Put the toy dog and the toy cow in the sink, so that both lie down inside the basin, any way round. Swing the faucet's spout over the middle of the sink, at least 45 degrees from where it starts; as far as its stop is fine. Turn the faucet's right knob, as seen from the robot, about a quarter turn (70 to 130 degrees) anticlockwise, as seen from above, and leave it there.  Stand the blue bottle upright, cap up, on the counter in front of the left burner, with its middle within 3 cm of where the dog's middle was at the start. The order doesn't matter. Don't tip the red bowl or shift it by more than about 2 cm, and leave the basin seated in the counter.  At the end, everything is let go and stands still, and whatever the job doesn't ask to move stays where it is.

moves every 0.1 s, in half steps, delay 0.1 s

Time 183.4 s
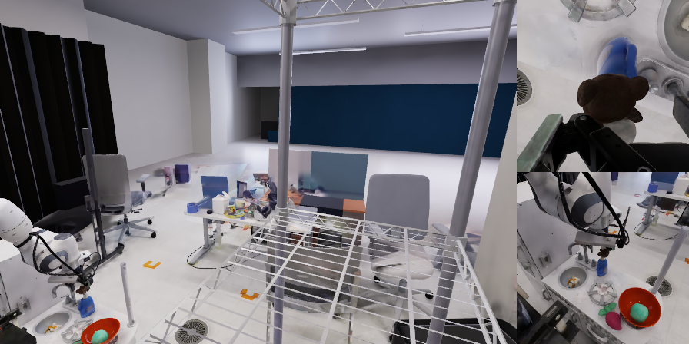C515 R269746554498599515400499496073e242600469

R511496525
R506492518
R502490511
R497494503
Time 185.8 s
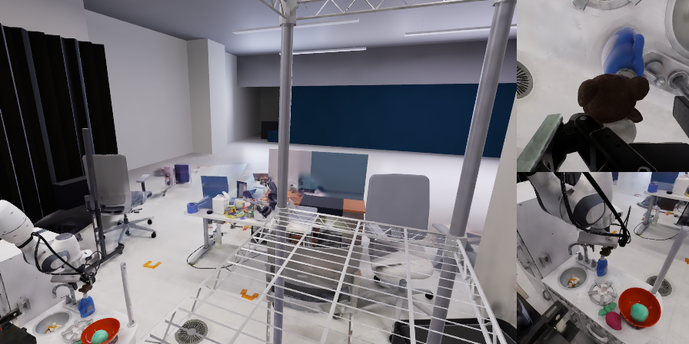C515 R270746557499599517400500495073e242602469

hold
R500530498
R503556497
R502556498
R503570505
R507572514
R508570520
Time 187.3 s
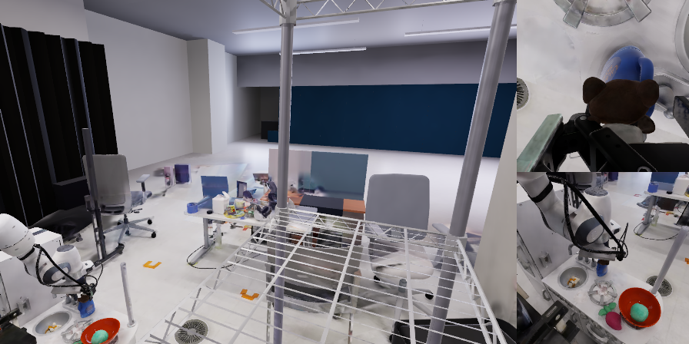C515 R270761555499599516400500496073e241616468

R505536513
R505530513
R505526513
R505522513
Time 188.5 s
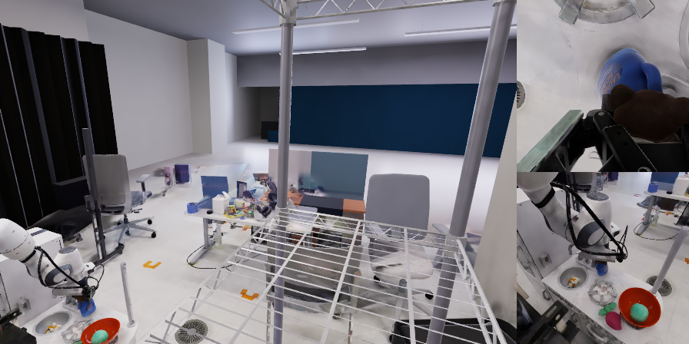C515 R270764556498599516400499495048e240621467

R507512504
R507512504
R507512504
R508512502
R508512502
R508512502
R508512502
R508512502
R508512502
R508512502
R508512502
R508512502
R508488502
R508462502
R506434501
R506404501
R498390483504488499490
R490386463502478498490
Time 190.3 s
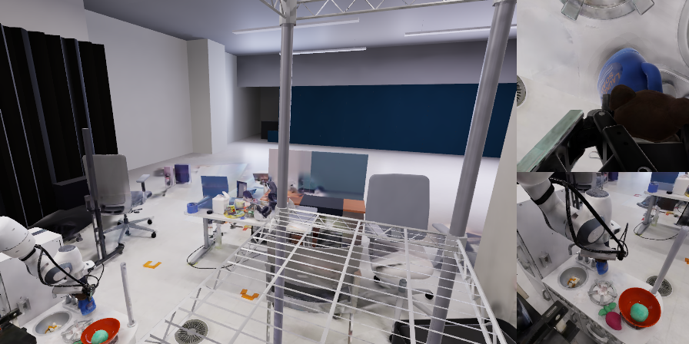C515 R270759557499599516400500494048e241616468

R479408436502464500490
R468430420502454500490
R462448412504450501490
R458456411504448501490
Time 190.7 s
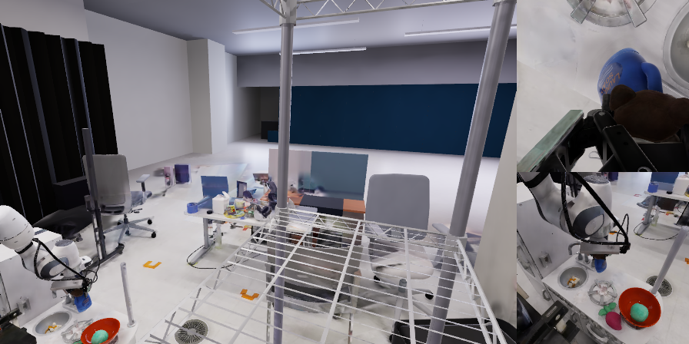C515 R267753549496599514403499475048e245604467

R457456415506446501490
R458454421506446501490
R459450424506446501490
R461450426508446500490
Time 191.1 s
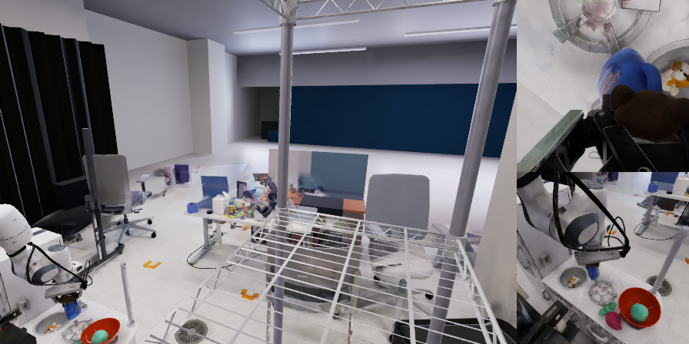C515 R262753537491599511413498450048e251598464

R461450426508444500490
R461450426508444500490
R462450428508446500490
R462450430508446500490
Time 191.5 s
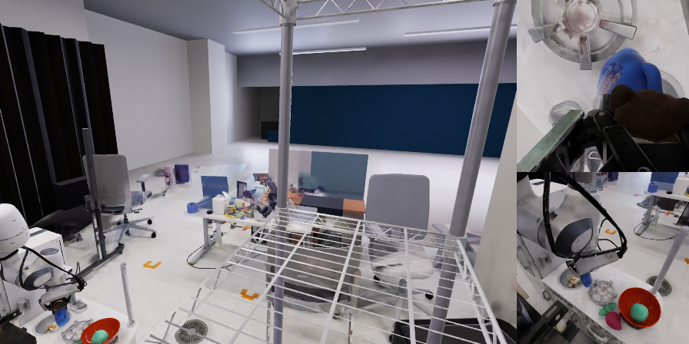C515 R256753525487599508430497428048e255594460

R466462439508452500490
R470472449508458502490
R475480462510466502490
R484478480510476500490
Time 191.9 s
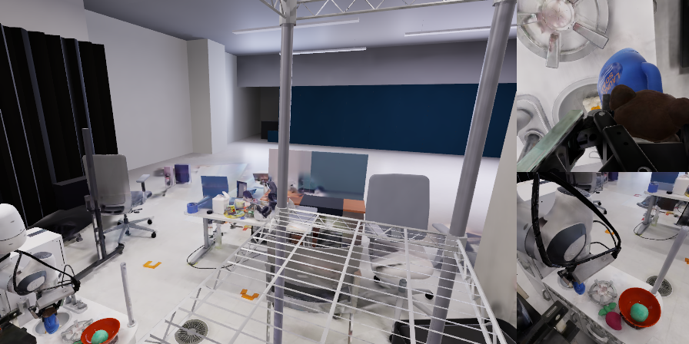C515 R252753515485599504448496415048e258591458

R491482496510486500490
R494488507510492500490
R497492512510496500490
R499496512510498500490
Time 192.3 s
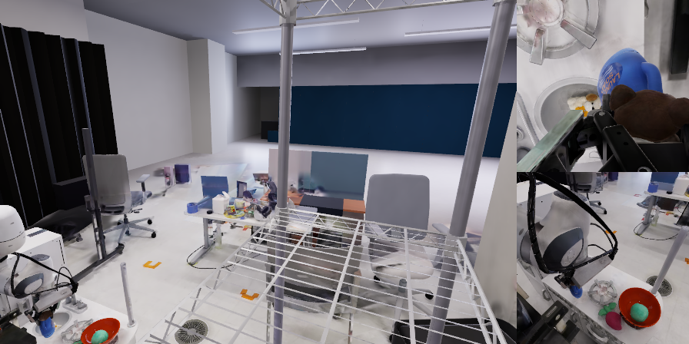C515 R250754512484599503453495412048e258592458

R501500515511498498490
R504502517513498499490
R508506520513498499490
R510502521511498498490
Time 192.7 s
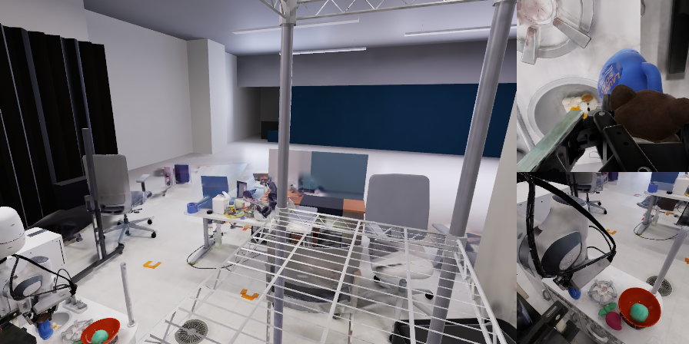C515 R249756511483599503453495412048e259593458

R511496523511498498490
R511490523511500498490
R511486523511500496490
R511486523511500496490
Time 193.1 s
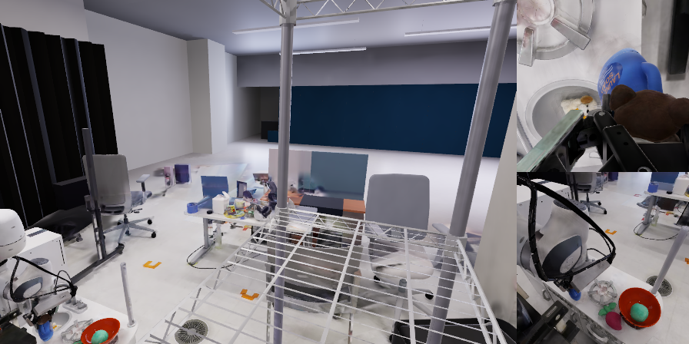C515 R249758511483599503454495412048e259595458

R510486521511500498490
R509486516509500498490
R506490510
R501492504
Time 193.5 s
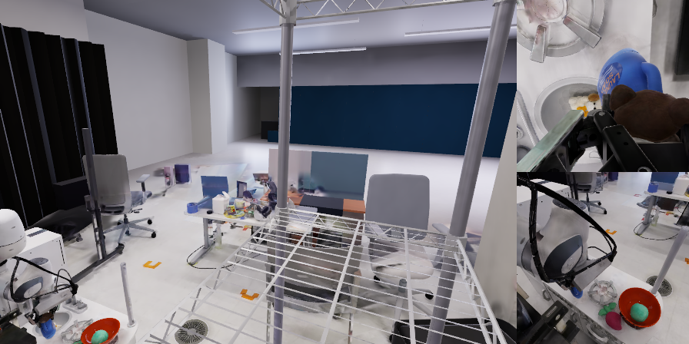C515 R251757514484599507455499411048e259595457

R498494502
R494494499
R494494499
R494496499
